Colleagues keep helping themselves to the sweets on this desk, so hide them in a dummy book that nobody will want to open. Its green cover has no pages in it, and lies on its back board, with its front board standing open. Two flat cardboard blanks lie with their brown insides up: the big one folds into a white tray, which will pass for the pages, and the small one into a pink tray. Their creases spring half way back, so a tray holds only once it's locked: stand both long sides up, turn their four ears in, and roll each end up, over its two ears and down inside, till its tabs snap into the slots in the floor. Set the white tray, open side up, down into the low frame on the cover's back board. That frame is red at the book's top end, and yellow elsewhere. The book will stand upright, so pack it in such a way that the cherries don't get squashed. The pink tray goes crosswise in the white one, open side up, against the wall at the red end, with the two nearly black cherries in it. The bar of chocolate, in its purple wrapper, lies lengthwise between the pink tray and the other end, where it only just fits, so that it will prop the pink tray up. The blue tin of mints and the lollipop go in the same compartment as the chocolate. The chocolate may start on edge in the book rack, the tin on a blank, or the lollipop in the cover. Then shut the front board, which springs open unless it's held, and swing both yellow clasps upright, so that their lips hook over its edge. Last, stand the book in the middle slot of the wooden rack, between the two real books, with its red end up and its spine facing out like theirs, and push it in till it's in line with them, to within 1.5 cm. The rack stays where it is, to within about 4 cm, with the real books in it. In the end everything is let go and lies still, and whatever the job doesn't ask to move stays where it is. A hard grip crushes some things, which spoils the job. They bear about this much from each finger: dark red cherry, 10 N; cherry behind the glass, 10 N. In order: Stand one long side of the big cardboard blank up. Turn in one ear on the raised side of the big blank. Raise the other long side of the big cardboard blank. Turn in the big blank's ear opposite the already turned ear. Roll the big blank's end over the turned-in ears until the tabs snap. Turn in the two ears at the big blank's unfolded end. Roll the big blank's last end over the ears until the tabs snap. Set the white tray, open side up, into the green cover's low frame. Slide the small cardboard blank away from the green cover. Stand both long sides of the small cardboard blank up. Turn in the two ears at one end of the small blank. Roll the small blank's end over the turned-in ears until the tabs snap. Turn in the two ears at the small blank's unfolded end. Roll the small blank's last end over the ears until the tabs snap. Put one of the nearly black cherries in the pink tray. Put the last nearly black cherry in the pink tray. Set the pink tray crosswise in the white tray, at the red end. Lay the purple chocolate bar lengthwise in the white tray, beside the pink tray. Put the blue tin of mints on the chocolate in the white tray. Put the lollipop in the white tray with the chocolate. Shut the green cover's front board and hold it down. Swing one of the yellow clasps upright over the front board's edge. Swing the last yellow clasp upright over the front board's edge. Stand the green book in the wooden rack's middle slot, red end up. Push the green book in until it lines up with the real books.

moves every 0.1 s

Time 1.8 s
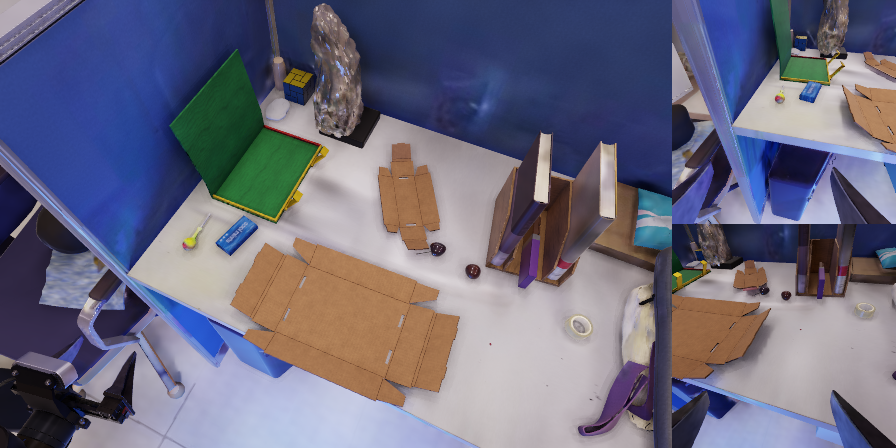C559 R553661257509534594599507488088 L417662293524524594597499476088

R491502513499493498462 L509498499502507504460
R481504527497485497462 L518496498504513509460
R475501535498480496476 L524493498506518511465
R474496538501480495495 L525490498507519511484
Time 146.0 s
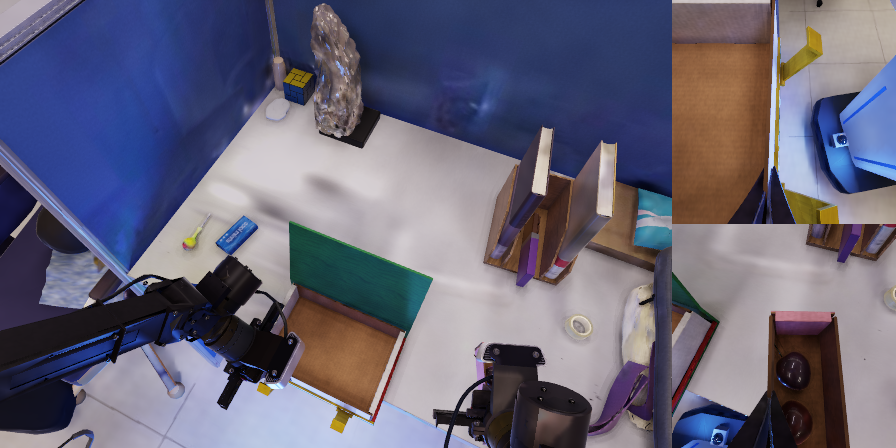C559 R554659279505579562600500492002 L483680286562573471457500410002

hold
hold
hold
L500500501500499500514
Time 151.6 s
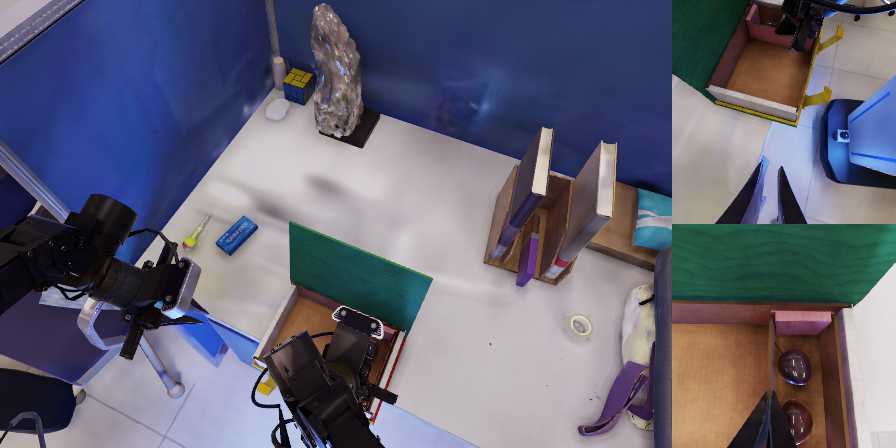C559 R509678295528578555591497459002 L452656303569572488484500401013

R503506500
R505506498
R505504498
R504504498
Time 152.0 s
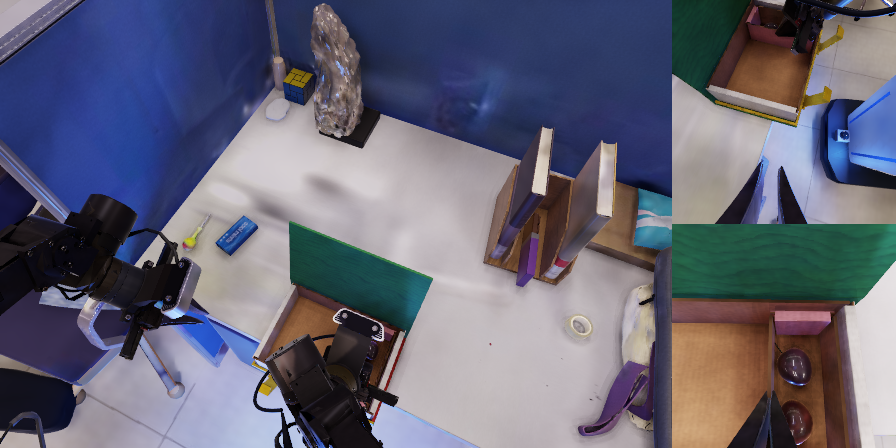C559 R509679295527578557591498459002 L453656303569572488484500401013

R503504498
R503504498
R503504498
R503504498
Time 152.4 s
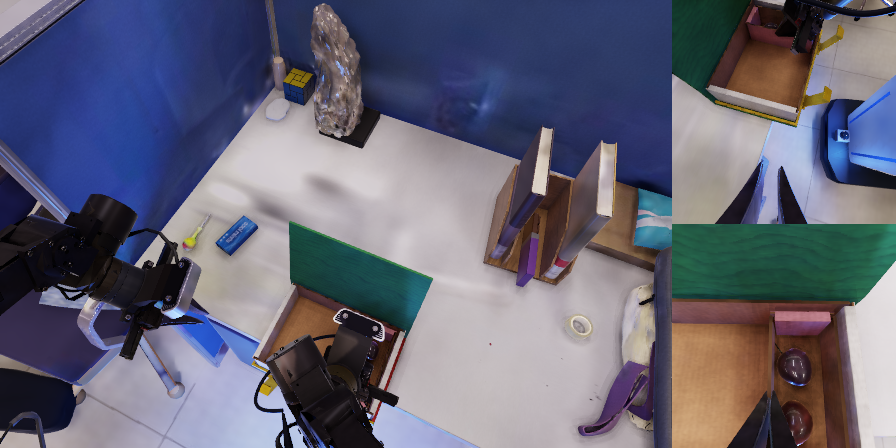C559 R510679295527578557591499459002 L453656303569572488484500401013

R503504498
R503504498
R502503498
R502503497
R502504497
R502503497499500499514
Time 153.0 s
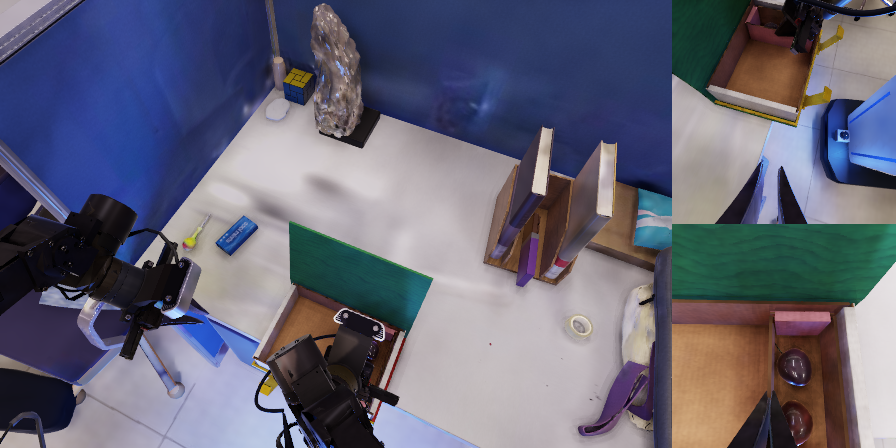C559 R510679295527578557591498459004 L453656303569572488484500401013

R502503497499500499513
R501502499499500500509
R498498502
R497498502
R497498502
R496485499
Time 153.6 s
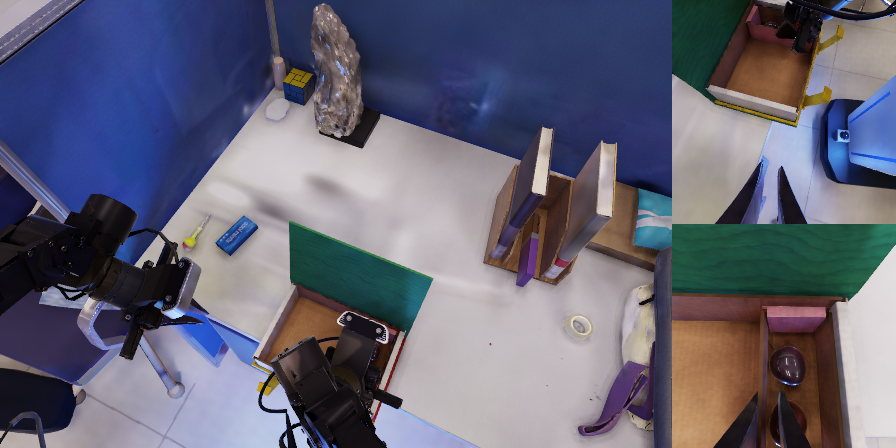C559 R511680294528578555591496458014 L453656303569572488484500401013

R495473495
R503466493502499500500
R513468493503500499500
R536483499507499496500
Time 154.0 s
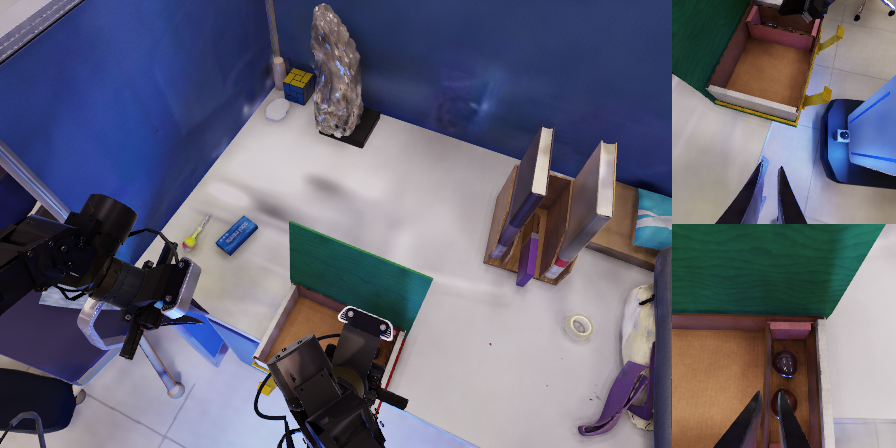C559 R513669292527576559592499460014 L453656303569572488484500401013

R556497504510499494500
R564502509513498493500
R560498512515497494500
R557497514516495495500
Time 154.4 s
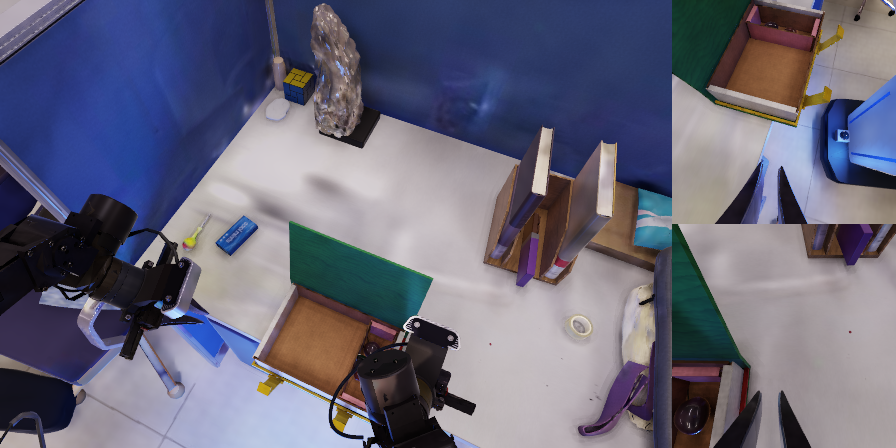C559 R538671294532565569591497460014 L453656303569572488484500401013

R556497515516495495500
R556497520517494494500
R554496523519494493500
R552496528520493492500
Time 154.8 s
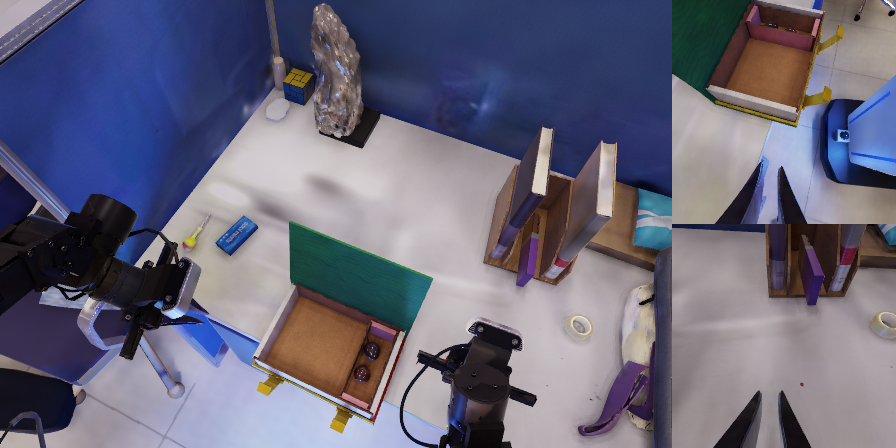C559 R561673300533549580593499462014 L453656303569572488484500401013

R552495531521493491500
R546493531521493492500
R539492528520494492500
R526489521516495494500
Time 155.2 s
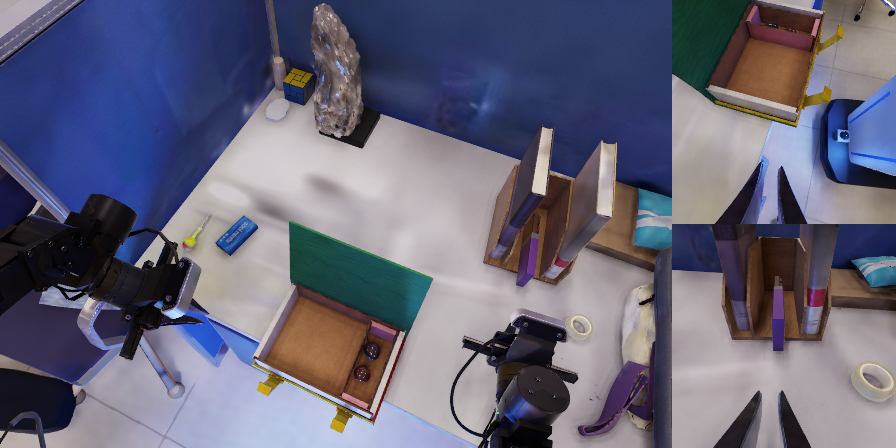C559 R578675309533531589594499466014 L453656303569572488484500401013

R515490514511496496500
R505492508507497498500
R500495503504497499500
R498496501502498499500
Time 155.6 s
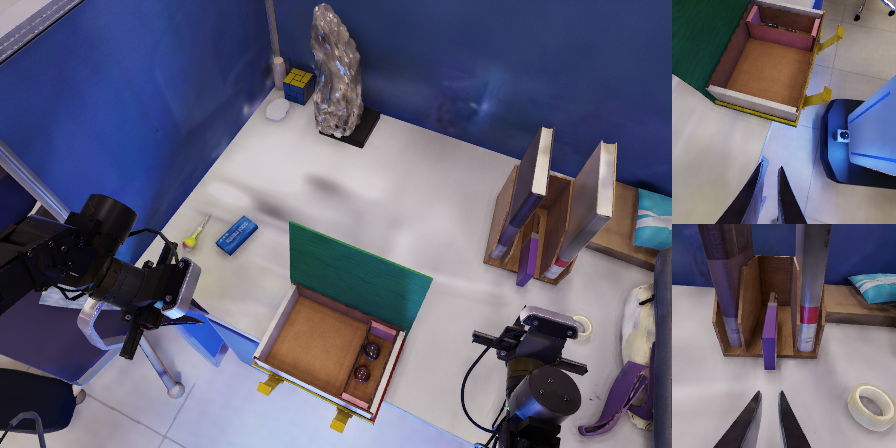C559 R582673313531522592595499468014 L453656303569572488484500401013

R498496501
R498497501
R498497501
R499497501
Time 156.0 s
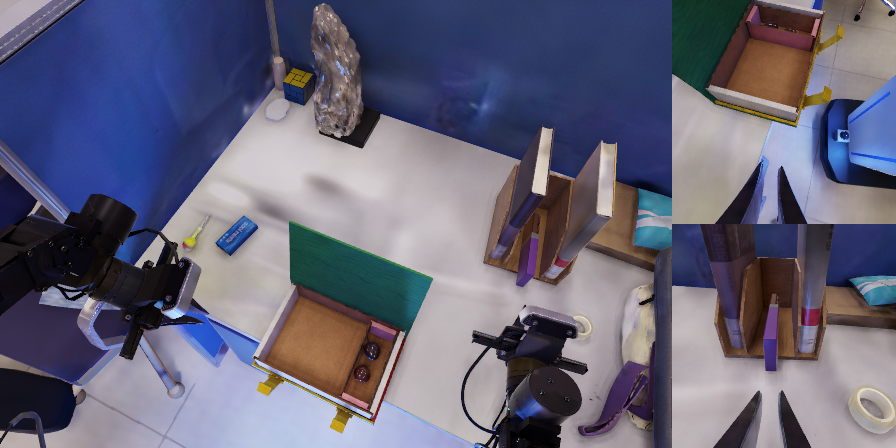C559 R582673313531522593595498468014 L453656303569572488484500401013

R499498500
hold
hold
hold
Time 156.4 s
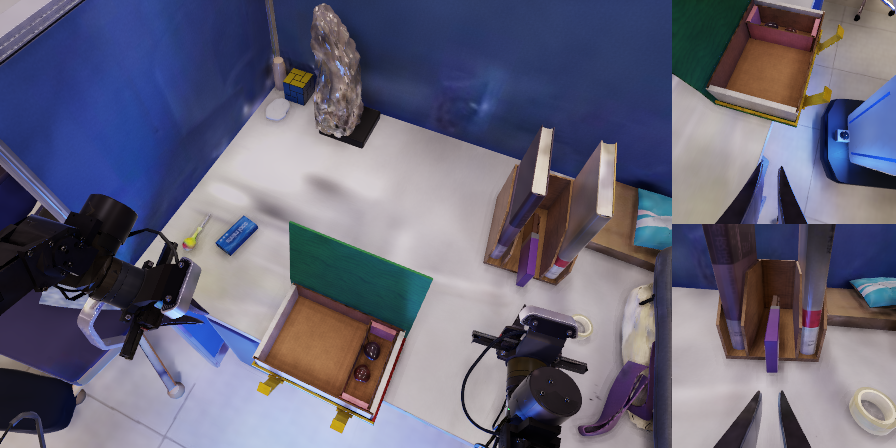C559 R582672313531521593595498469014 L453656303569572488484500401013

R503502512500500501512
R507504524500500501512
R509508529500501502507
R508511526
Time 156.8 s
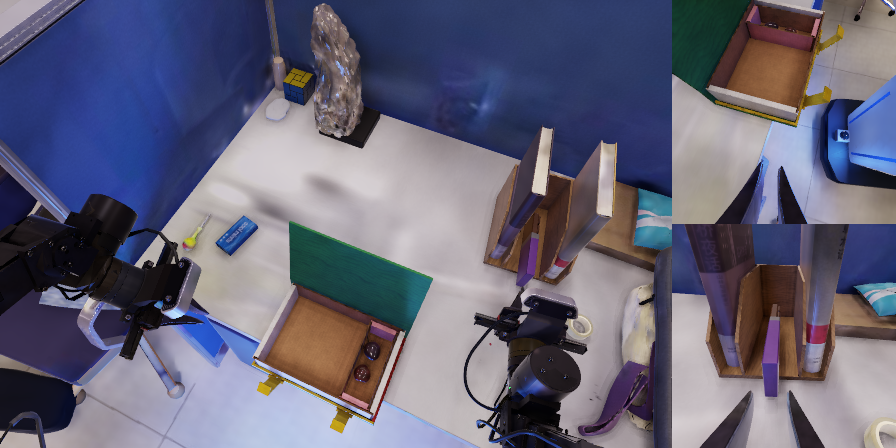C559 R584673322531519593595499469026 L453656303569572488484500401013

R504509517
R504507514
R505506514
R506507514
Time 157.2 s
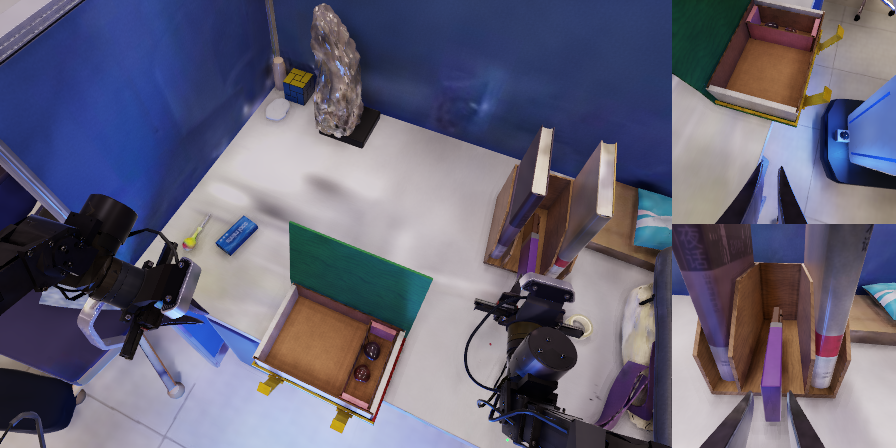C559 R586674328530519593595499469026 L453656303569572488484500401013

R505507511
R504506507
R504505506
R503505507
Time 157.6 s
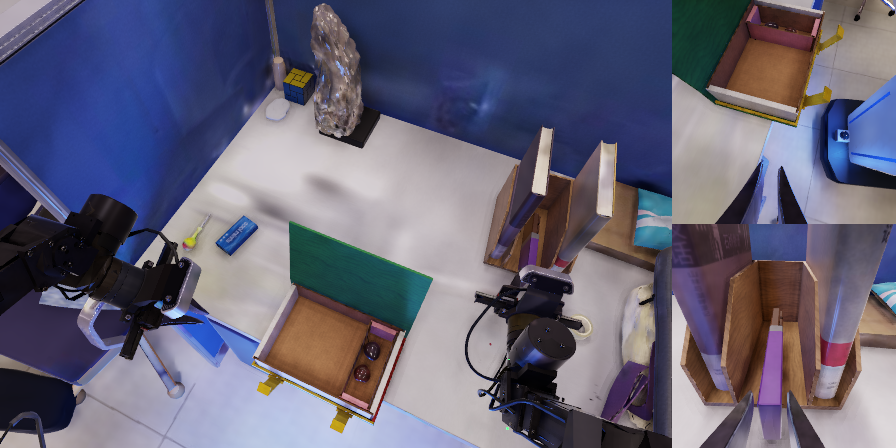C559 R587675331530519593595499469026 L453656303569572488484500401013

R503505507
R504505507
R503505506
R502504503
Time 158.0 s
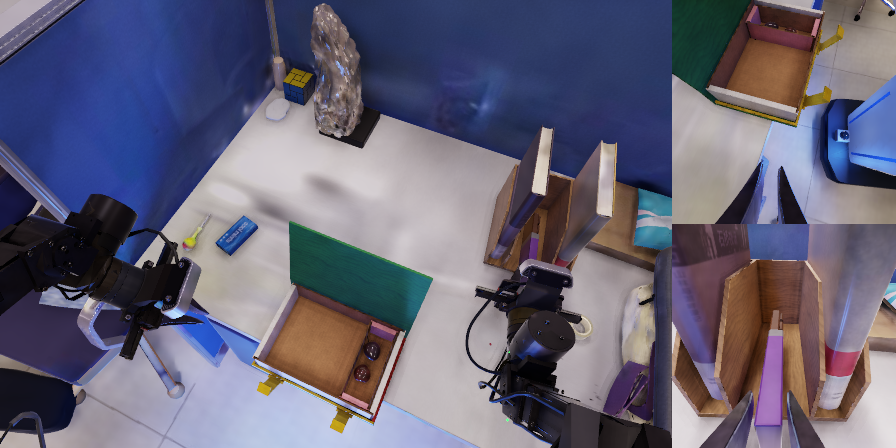C559 R588676334530520593595499469026 L453656303569572488484500401013

R501504500
R501503500
R501503500
R500503500
R501503500
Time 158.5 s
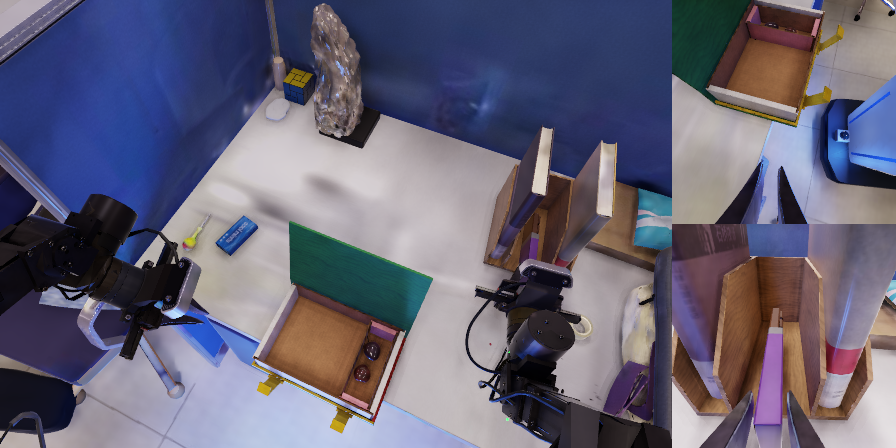C559 R588677334530520593595500469026 L453656303569572488484500401013

hold
hold
hold
hold
R500500500500500500475 L500500500500500500540
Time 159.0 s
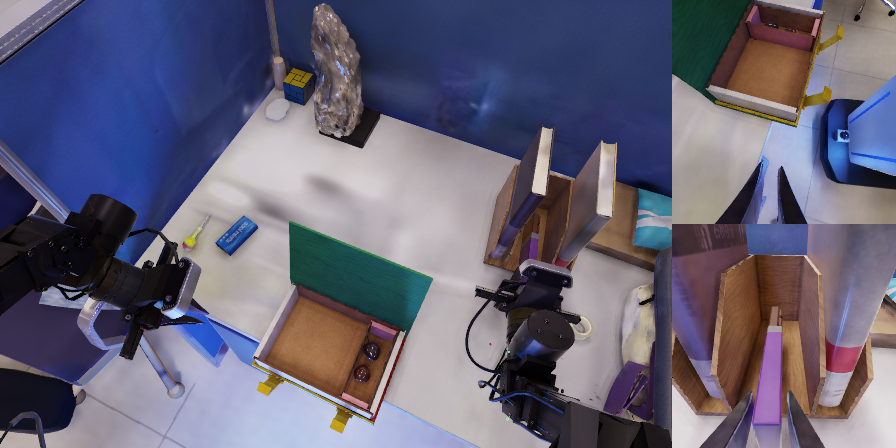C559 R588677334531521593595500469020 L453656303569572488484500401020

R500500500500500500475 L500500500500500500540
R500500500500500500487 L500500500500500500540
R499500500500500500487 L500500500500500500529
R499500500500500500487 L500500500500500500517
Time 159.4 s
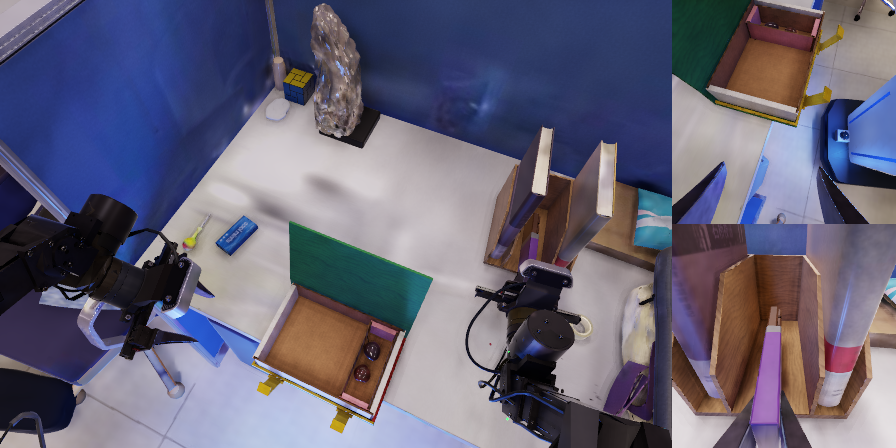C559 R588677334531521593595500468014 L453656303569572488484500401068

L500500500500500500506
hold
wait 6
R499495495
R497490491
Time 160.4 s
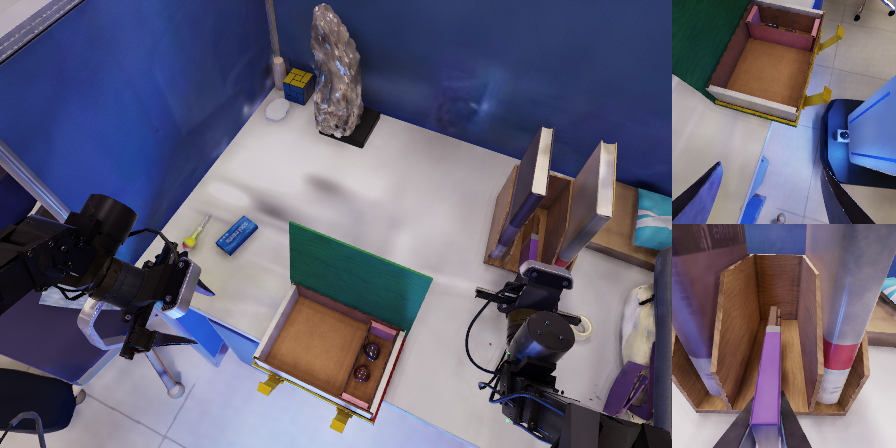C559 R588677333531521593595500468014 L453656303569572488484500401074

R492487481
R489484473
R487481469
R487478469504499499490
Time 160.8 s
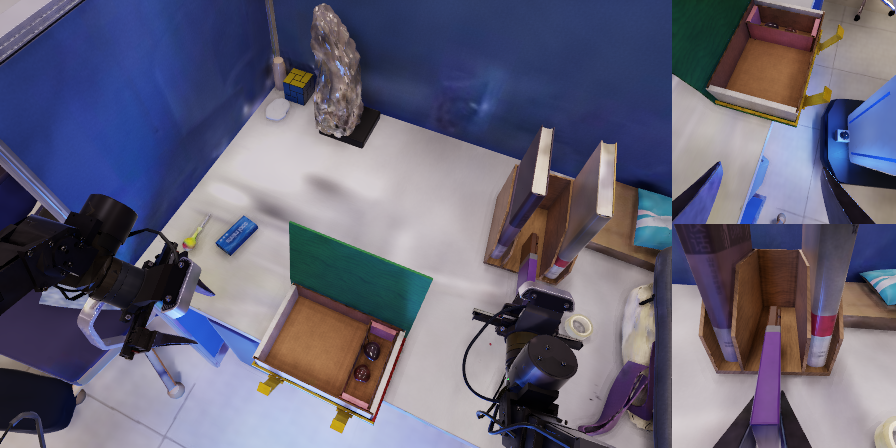C559 R584675321531525592595500468014 L453656303569572488484500401074

R487477469504499498490
R486478468504500498490
R485478469505496495490
R485477470507492493490
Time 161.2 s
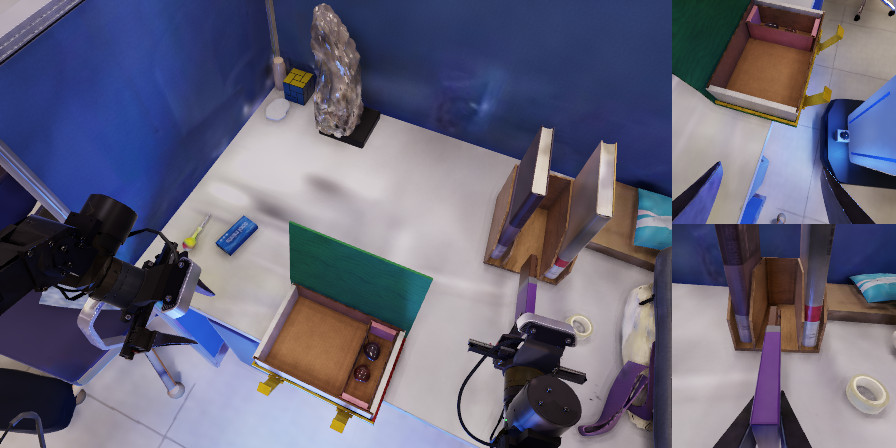C559 R579671309530524592595499469014 L453656303569572488484500401074

R486476479508487489490
R487476486509484486490
R487478491509483484490
R487479492509482483490
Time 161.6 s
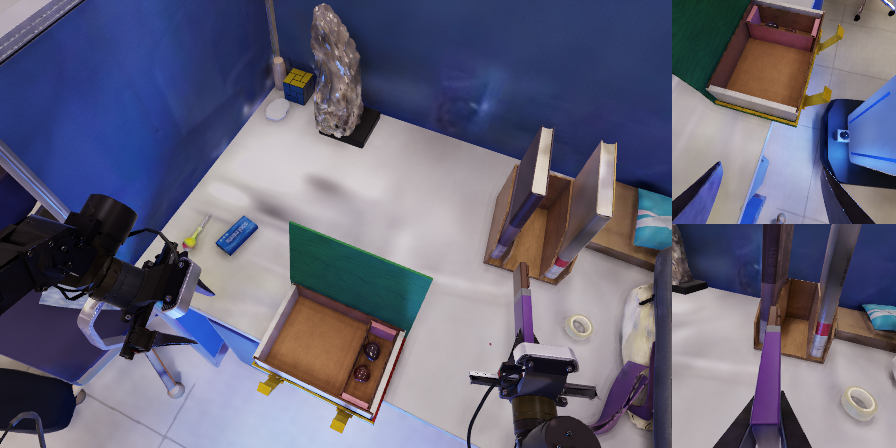C559 R575665301514513598598487487014 L453656303569572488484500401074

R488479492509482483490
R488482491509482484490
R487483490508482484490
R486484490508482484490
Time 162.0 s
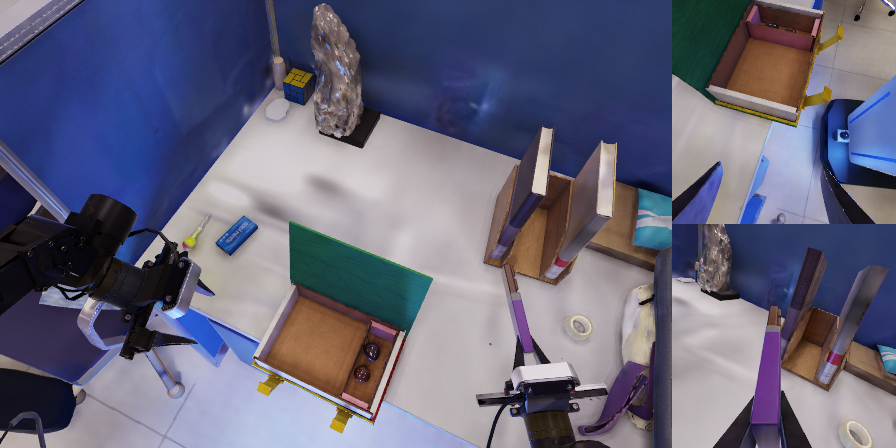C559 R572661297495504600595471506014 L453656303569572488484500401074

R486484489508482483490
R486484489508482483490
R486486488508482484490 L520494492499505497500
R486485488508482484490 L539487483498509495500
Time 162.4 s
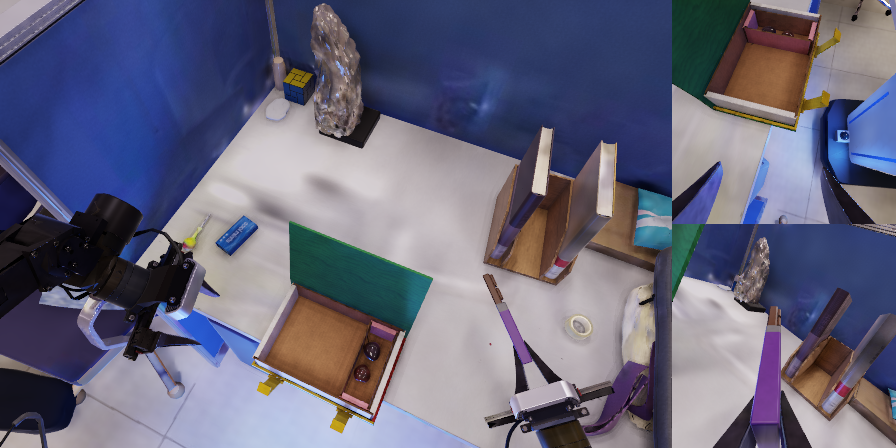C559 R568657292473499596586454523014 L457655301569571486480500402074

R485485488508483483490 L551482478497511494500
R484487487508483483490 L551481479497510494500
R484489486507483484490 L551482480497509494500
R484489484507484484490 L551482480497510494500
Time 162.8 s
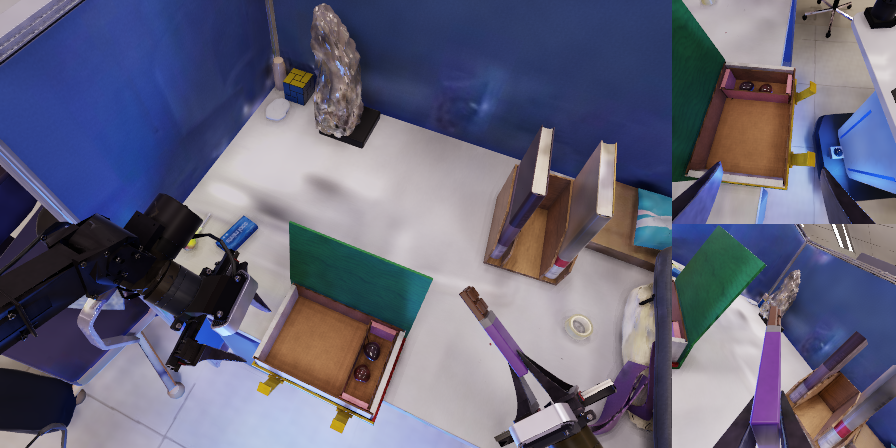C559 R563653287453497588569437534014 L477648293571565473465500406074

R481490482507484483490 L551482480497510494500
R478493481506485483490 L550482479497510495500
R471496476506487482490 L545484481497509495500
R465498473506489482490 L540485482497508496500
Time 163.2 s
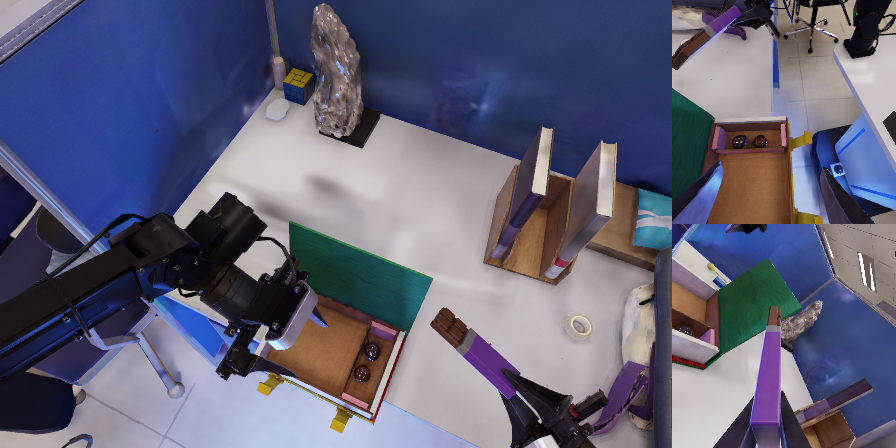C559 R554649279439501579548421538014 L495642287571559462453500412074

R463500476507491481490 L527490488497505497500
R463502480507492481490 L518493491498503498500
R466503486507493481490 L508497496
R468503490507494481490 L504499498
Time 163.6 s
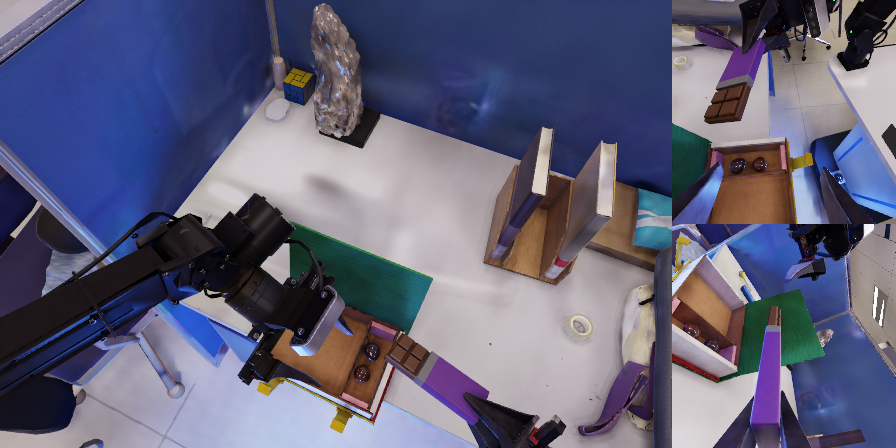C559 R541648272433509574523408532014 L501640284571557458449500414074

R469503493507494480490
R470502495507493480490
R472501497507493480490
R472499498508493481490
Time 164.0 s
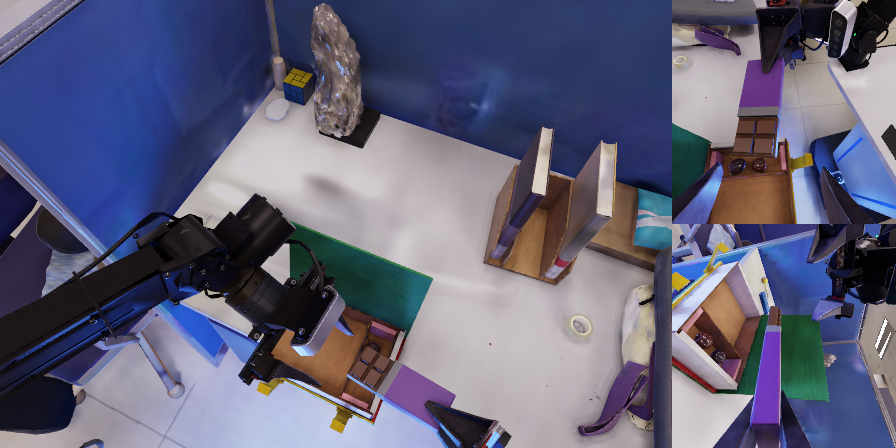C559 R529649270430519569497403524014 L502640284571557458449500414074

R475499498508494483490
R478498499507494484490
R485497500506496488490
R490497500504497492490
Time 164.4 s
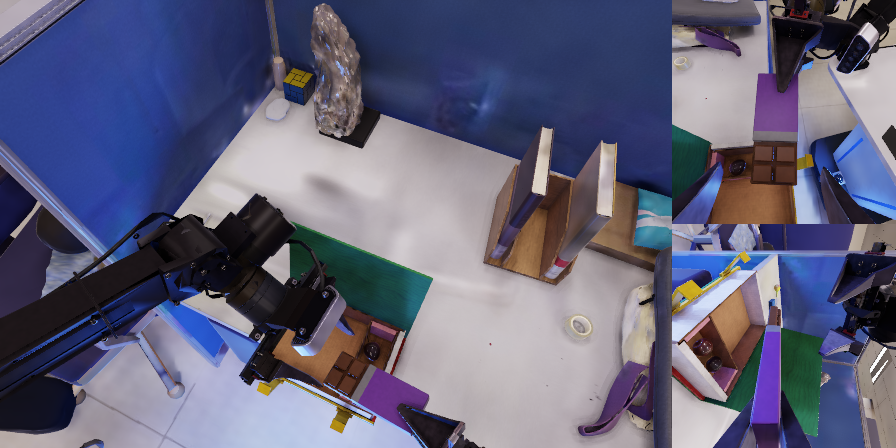C559 R522649270430527567479404517014 L502640284571557458449500414074

R495497500503498496490
R497496500
R498496500
R498496500
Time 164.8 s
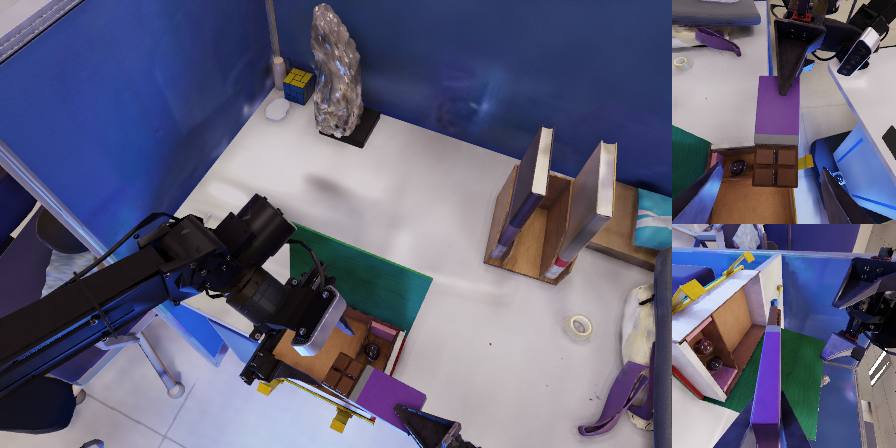C559 R522649270431528567476404516014 L502640284571557458449500414074

R498496500
R498496500
R498496500
R499497499
R499497499
R499498500
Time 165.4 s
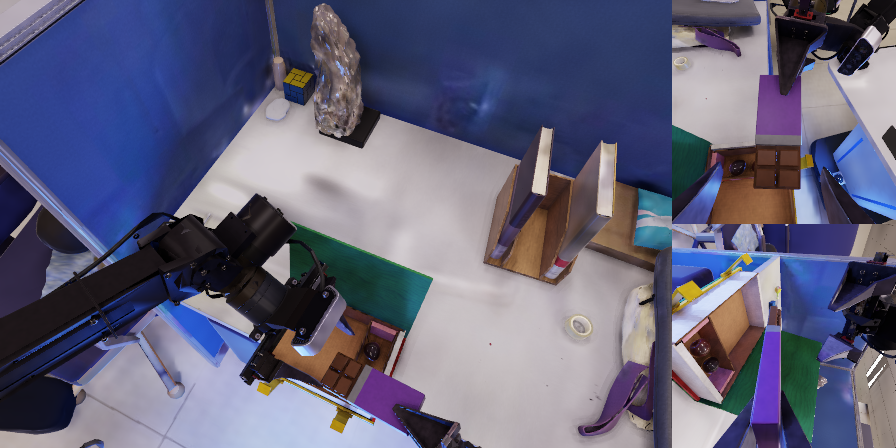C559 R521649269430527566476404514014 L502640284571557458449500414074

hold
hold
hold
L510508494
L518515488
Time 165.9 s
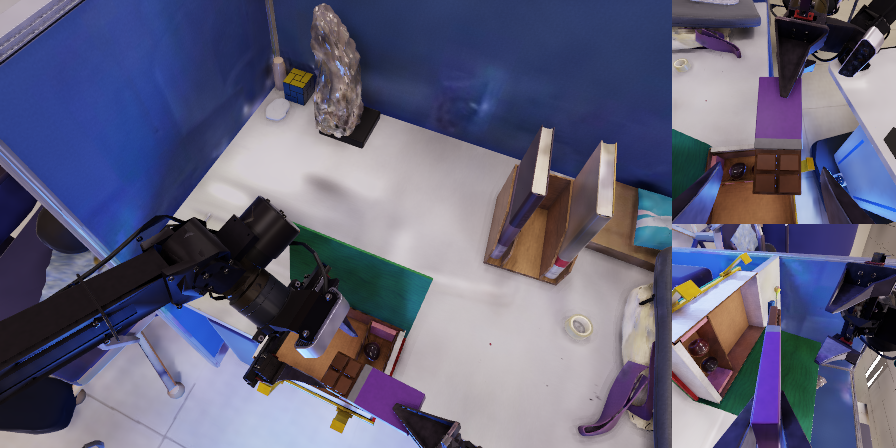C559 R521648270430527566476404514014 L503640284571556458449500414074

L516516489500500499500
L513515494
L513513496
L513513494
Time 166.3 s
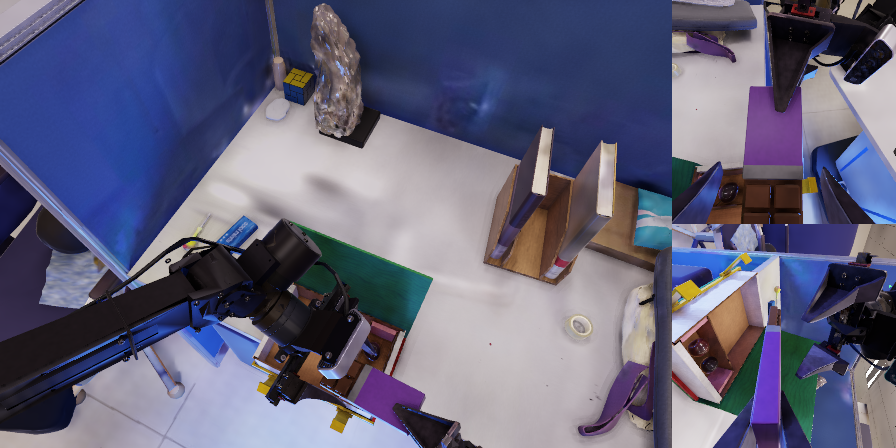C559 R521648270430527566476404514014 L510646279572555457448500414074

L510512495501498501500
L507510499
L506508500
L505508499
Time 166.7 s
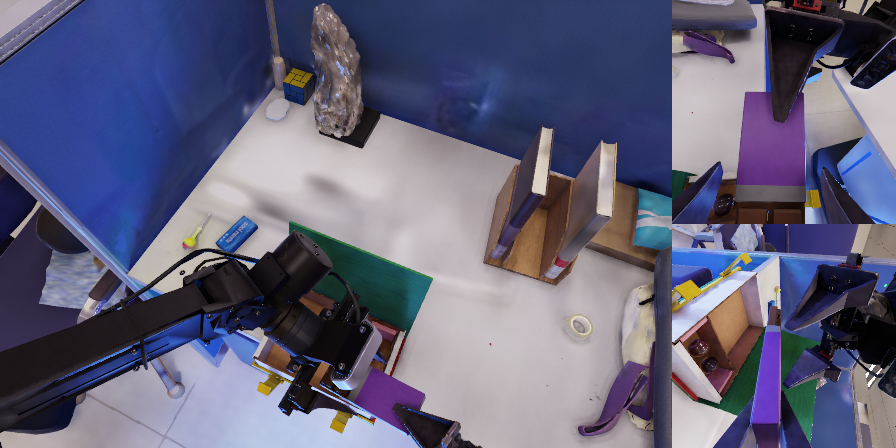C559 R521648270430527566476404514014 L513648277572554457449500414074

L505508499
L505508499
L505508499
L503507500
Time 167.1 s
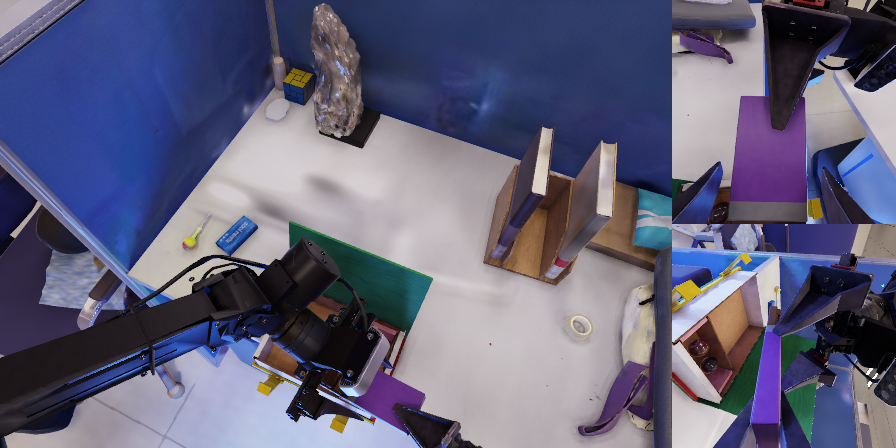C559 R521648270430527566476404514014 L515650276572554457449500414074

L501505501
L500504502
L500503502
L500503502
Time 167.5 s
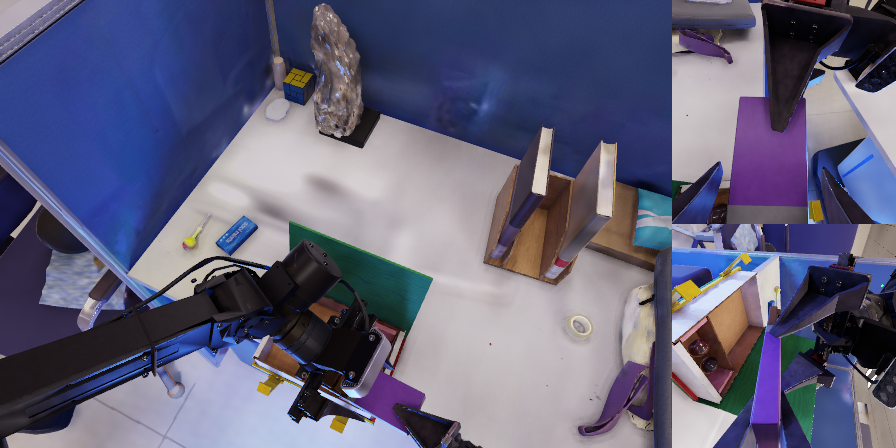C559 R521648270430527566476404514014 L515650275572555458449500414074

L500504503
L500503502
L499502501
hold
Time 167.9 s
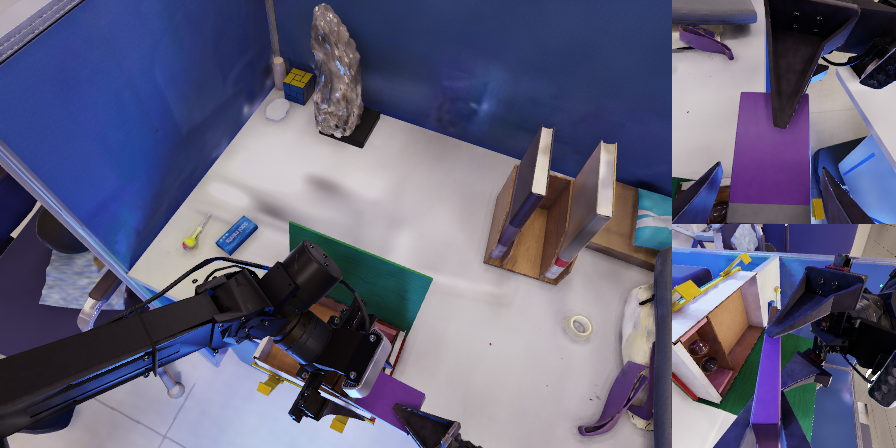C559 R521648270430527566476404514014 L515651276572556458450500414074

hold
hold
L500499501500500499466
L500499501500500499466
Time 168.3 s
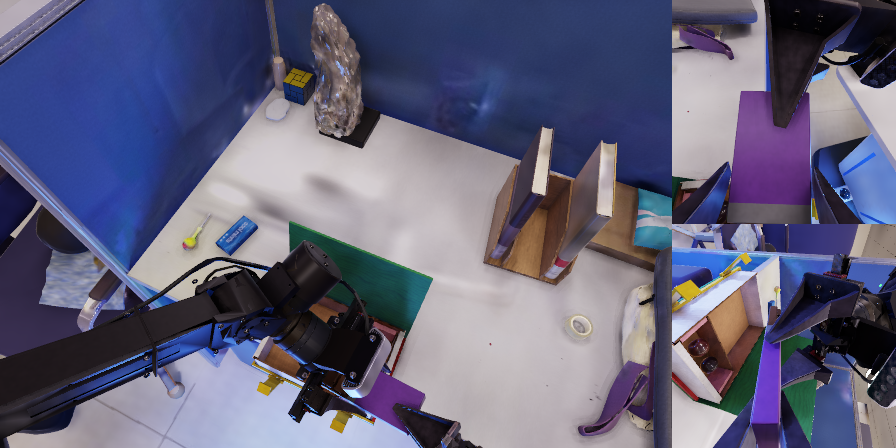C559 R521648270430527566476404514014 L515651276572556458450500413058

L500499500500500499478
L500499501500500500487
L500499501500500500487
L500499500500500500487
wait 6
R500500499499500500527
R500500499499500500527
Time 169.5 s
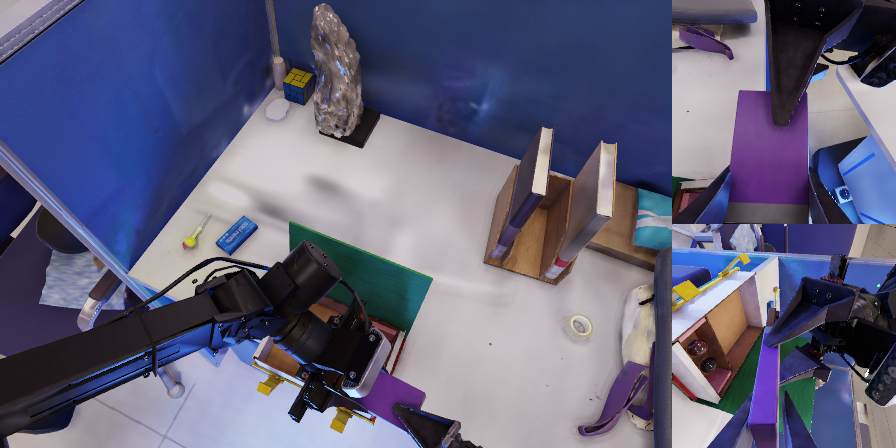C559 R521648269429526566477404513028 L515652276572556459450500413053

R500502500499500500521
R502504501
R502503501
R502503501
